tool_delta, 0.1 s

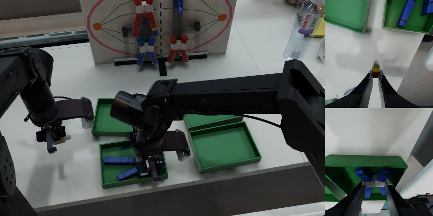R -54 694 361, -20 98 -6, 22 -1 -97, 41. L -256 642 403, 0 100 -2, 27 -2 -96, 15. Camera 715, 0 79 61, 100 0 0

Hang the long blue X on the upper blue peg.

R495499471500498496459 L500500500500500500485
